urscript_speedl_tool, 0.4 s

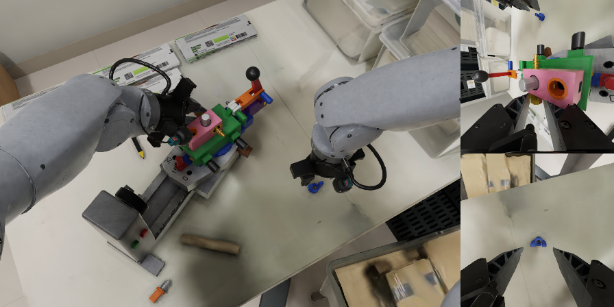R 186 750 325, 2 100 -1, -96 2 -28, 53. L -63 654 428, 54 70 46, -52 71 -47, 21. Camera 809, 0 89 46, 100 0 0

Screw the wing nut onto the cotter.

speedl(in_tool([0.003, 0.000, 0.039, 0.00, -0.01, 0.03]), a=5) # right
rq_move(90) # right
speedl(in_tool([0.000, 0.000, 0.000, 0.00, 0.00, 0.00]), a=5) # left
rq_move(255) # left
